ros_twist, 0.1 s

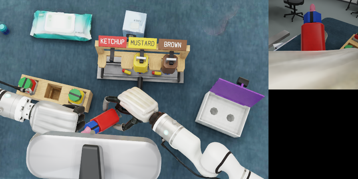R 297 94 163, -46 81 -38, 84 53 11, 44, tips -19 92 125, -34 133 145, -32 81 87, -42 81 67, -56 83 55. L 257 153 294, -2 -45 -89, -44 -79 41, 47, tips -3 90 126, 12 135 147, 18 80 84, 35 78 77, 50 82 63. Camera 205 21 1124, 18 1 -98, 5 -100 0

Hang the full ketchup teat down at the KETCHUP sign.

right_twist: {linear: {x: 0.034, y: 0.000, z: -0.018}, angular: {x: -0.40, y: -0.61, z: 0.10}}
right_gripper: {position: 0.000}
right_thumb: {thumb_x: 0.000, thumb_y: 0.000, thumb_z: 0.000}
right_index: {index_x: 0.000, index_y: 0.000, index_z: 0.000}
right_middle: {middle_x: 0.000, middle_y: 0.000, middle_z: 0.000}
right_ring: {ring_x: 0.000, ring_y: 0.000, ring_z: 0.000}
right_little: {little_x: 0.000, little_y: 0.000, little_z: 0.000}
left_twist: {linear: {x: 0.000, y: 0.000, z: 0.000}, angular: {x: 0.00, y: 0.00, z: 0.00}}
left_gripper: {position: 0.054}
left_thumb: {thumb_x: 0.000, thumb_y: 0.000, thumb_z: 0.000}
left_index: {index_x: 0.000, index_y: 0.000, index_z: 0.000}
left_middle: {middle_x: 0.000, middle_y: 0.000, middle_z: 0.000}
left_ring: {ring_x: 0.000, ring_y: 0.000, ring_z: 0.000}
left_little: {little_x: 0.000, little_y: 0.000, little_z: 0.000}
